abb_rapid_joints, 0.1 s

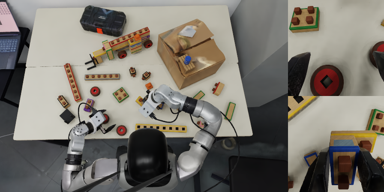R joints -92 -50 75 -8 12 11 65, 284 -6 121, 3 36 -93, 61 73 30, 31. L joints 10 50 14 -23 -21 22 -55, 234 180 55, 47 -68 -56, -84 -54 -5, 82. Camera 14 3 1034, 32 0 -95, -2 -100 -1
T_ROB_R: MoveAbsJ [-92.4,-50.3,75.3,-7.8,11.7,11.1,65.0], vmax, fine, tool0;
T_ROB_R: g_MoveTo 31.2;
T_ROB_L: MoveAbsJ [10.4,50.2,13.5,-22.8,-21.0,21.9,-55.4], vmax, fine, tool0;
T_ROB_L: g_MoveTo 82.2;

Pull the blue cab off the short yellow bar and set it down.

T_ROB_R: MoveAbsJ [-85.8,-60.9,69.1,-12.2,15.6,-0.8,58.7], vmax, fine, tool0;
T_ROB_R: g_MoveTo 0.0;
T_ROB_L: MoveAbsJ [3.7,50.7,13.0,-22.0,-29.8,27.4,-61.0], vmax, fine, tool0;
